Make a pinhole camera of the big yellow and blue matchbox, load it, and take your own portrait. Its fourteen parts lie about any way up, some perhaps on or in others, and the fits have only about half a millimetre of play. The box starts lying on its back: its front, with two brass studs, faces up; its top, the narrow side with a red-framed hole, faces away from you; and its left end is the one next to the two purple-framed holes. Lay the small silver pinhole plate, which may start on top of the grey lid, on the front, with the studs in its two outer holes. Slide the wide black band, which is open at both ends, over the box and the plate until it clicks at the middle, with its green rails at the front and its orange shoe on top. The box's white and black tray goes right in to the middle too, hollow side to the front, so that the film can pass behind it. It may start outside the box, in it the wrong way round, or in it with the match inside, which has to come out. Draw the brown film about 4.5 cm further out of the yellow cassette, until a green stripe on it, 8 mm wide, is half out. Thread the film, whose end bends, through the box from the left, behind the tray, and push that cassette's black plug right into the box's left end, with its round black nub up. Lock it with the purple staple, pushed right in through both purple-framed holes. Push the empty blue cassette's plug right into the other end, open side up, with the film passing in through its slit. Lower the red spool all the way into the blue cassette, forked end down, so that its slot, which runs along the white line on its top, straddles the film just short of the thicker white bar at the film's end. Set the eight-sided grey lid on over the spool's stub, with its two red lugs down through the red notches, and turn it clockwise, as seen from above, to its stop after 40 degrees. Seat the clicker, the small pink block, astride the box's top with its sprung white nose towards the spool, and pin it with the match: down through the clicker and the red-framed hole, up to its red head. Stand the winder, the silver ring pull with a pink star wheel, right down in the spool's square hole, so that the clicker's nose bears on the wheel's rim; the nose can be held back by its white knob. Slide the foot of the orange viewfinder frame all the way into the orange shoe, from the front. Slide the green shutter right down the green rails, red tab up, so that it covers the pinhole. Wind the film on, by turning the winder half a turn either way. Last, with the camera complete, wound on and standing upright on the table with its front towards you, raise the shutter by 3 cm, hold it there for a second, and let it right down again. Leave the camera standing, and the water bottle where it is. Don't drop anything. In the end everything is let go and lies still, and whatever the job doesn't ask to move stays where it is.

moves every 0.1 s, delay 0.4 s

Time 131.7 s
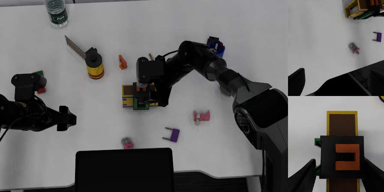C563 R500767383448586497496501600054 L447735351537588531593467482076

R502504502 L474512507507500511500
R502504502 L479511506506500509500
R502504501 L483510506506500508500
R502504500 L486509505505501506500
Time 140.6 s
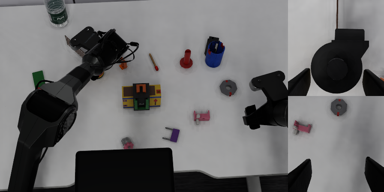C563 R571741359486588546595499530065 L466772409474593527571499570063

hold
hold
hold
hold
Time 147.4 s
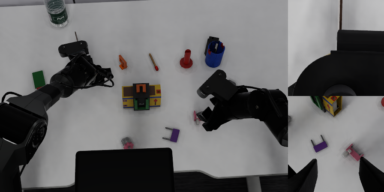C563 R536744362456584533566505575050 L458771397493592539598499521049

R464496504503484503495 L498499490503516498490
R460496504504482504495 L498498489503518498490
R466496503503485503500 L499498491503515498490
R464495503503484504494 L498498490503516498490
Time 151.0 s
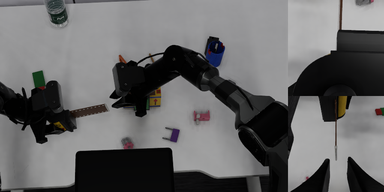C563 R480745366431571488483499599021 L445762360549587511518502402049

L501502498
L501502499
L501502499
L501502499
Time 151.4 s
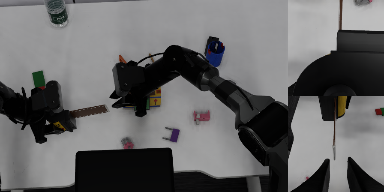C563 R480745366431571488483499599021 L445761360549586510518501402049

L500502500
hold
hold
hold
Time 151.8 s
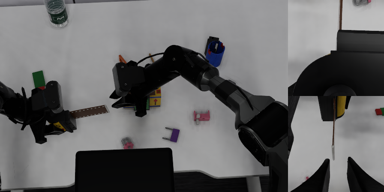C563 R480745366431571488483499599021 L445762360550586509518501402049

hold
R495505498
R492510496
R491511497
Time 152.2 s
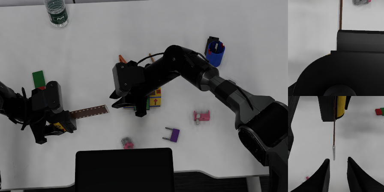C563 R480745366431571488483499599021 L445762360550586509518500402049

R492514498
R493515500
R493516501
R495514502
R495514502
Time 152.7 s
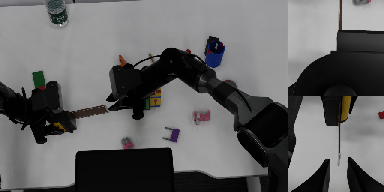C563 R477745364430570487481499598021 L445762360550586509518500402049

R495514502
R494514502
R496513502
R498510502
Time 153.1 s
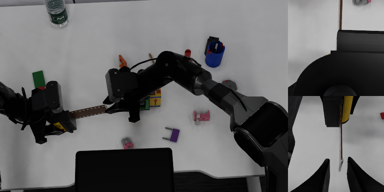C563 R475747363430571487481499598021 L445762360550586509518500402049

R500509503
R500508503
R500508503
R500508503
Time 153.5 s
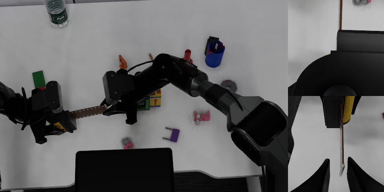C563 R474749363430571487481500598021 L445762360550586509518500402049

R501507502
R501505501
R500503501
R500501500
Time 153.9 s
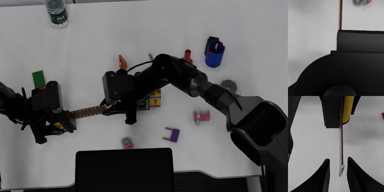C563 R474750363430571488482499598021 L445762360550586509518500402049

hold
hold
hold
R500499500500500500479
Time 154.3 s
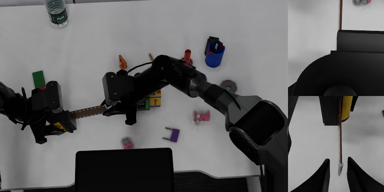C563 R474751364431571488482499598021 L445762360550586509518500402049

R500499500500500500479
R500499500500500500493
hold
hold
hold
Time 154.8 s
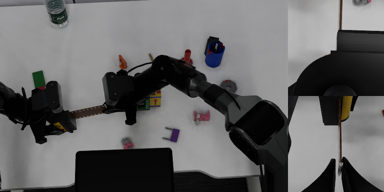C563 R474751364431571488482499598003 L445762360550586509518500402049

R506499501
R512498502
R516498502
R521497504
R516498504
R515498502
R514498501
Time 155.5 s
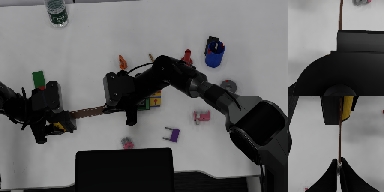C563 R475751364431571488483499598003 L445762360550586509518500402049

R515498501
R512498501
R512498501
R512498501
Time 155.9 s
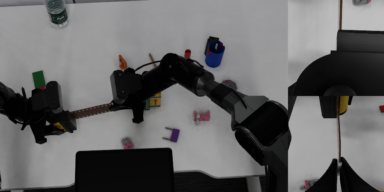C563 R479751365431571489483499599003 L445762360550586509518500402049

R513498501
R514498501
R511498501
R508499500
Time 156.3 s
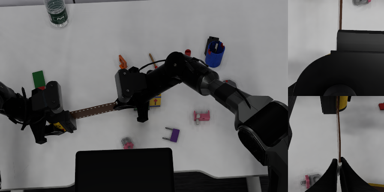C563 R482750366430571489483499599003 L445762360550586509518500402049

R506499500
R505499499
R505499499
R505499500
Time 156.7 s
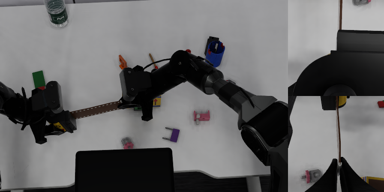C563 R484750366430571489483499599003 L445762360550586509518500402049

R504499500
R502499500
hold
hold
hold
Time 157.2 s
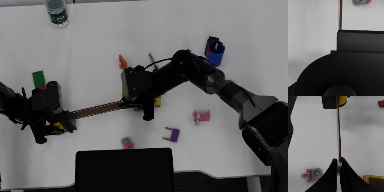C563 R485750366430571488483499598003 L445762360550586509518500402049

R500500500500500500517
R500500500500500500517
R500500500500500500512
hold
hold
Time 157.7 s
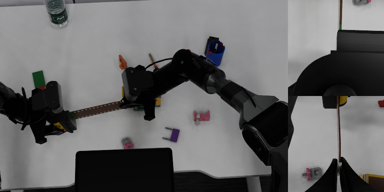C563 R485750366430571488482499598007 L445762360550586509518500402049

hold
R506494500
R512488500
R517484501
R519482502
R513489502
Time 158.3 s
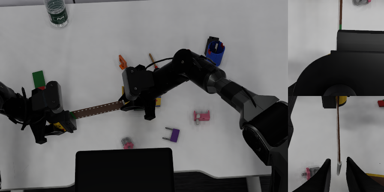C563 R485749366430571488482499598019 L445762360550586509518500402049

R506494502
R501498502
R500498502
R500498502
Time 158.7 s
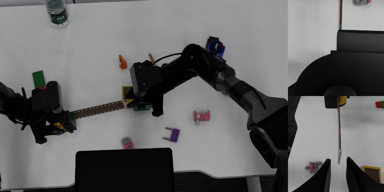C563 R491744367430571488482499598019 L445762360550586509518500402049

R500498502
R500498502
R500498502
hold
hold
